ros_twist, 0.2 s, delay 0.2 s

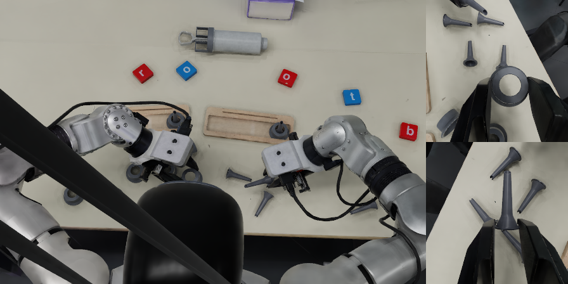R 253 -111 65, -19 57 -80, 91 41 8, 21. L 238 33 89, -23 -70 -68, -94 33 -2, 32. Camera -77 -31 955, 40 3 -91, 7 -100 0

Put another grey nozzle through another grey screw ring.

right_twist: {linear: {x: 0.016, y: 0.068, z: 0.030}, angular: {x: 0.67, y: 0.15, z: -0.19}}
right_gripper: {position: 0.010}
left_twist: {linear: {x: 0.033, y: -0.033, z: 0.076}, angular: {x: -0.28, y: 0.02, z: 0.37}}
left_gripper: {position: 0.020}
